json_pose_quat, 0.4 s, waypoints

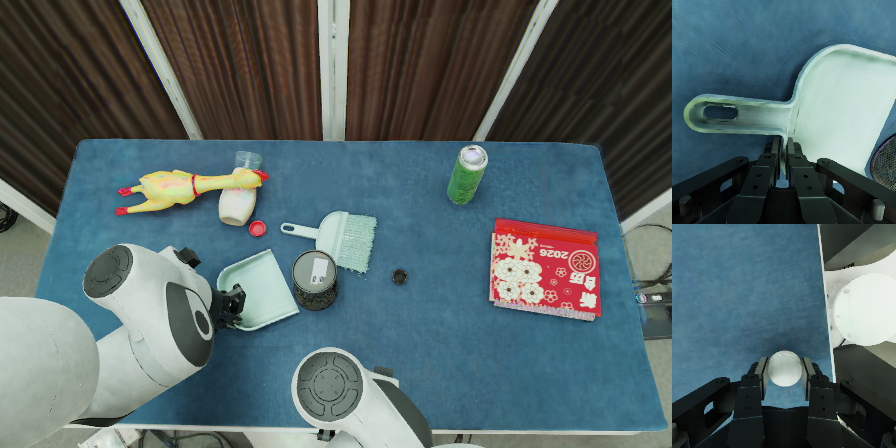R 248 -16 41, 0 0 -100, -99 14 0, 29. L 370 174 29, 1 -23 -97, 64 -75 19, 5. Camera 221 -31 873, 38 3 -93, 4 -100 -1
{"right": {"position": [0.248, -0.016, 0.041], "rotation": [0.000, -0.654, 0.756, 0.000], "gripper": 0.029}, "left": {"position": [0.370, 0.174, 0.029], "rotation": [0.112, 0.934, 0.337, -0.034], "gripper": 0.005}}

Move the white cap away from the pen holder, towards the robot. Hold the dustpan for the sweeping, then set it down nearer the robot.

{"right": {"position": [0.246, -0.015, 0.027], "rotation": [0.002, -0.653, 0.757, 0.001], "gripper": 0.000}, "left": {"rotation": [0.112, 0.934, 0.337, -0.035], "gripper": 0.000}}
